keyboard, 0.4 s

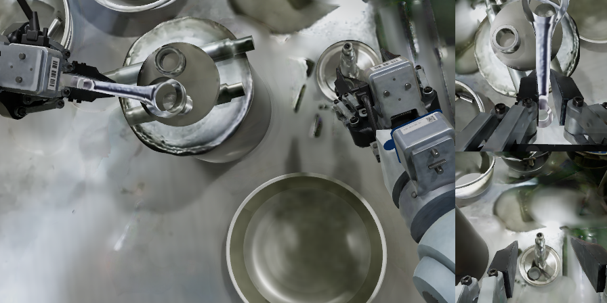R 17 675 163, -28 65 71, 93 0 36, 54. L -256 580 128, 50 86 -1, -16 8 -98, 13. Camera 880, -20 97 9, 98 21 0

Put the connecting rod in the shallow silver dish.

L> d18 f1 s17 q1 j1 x13
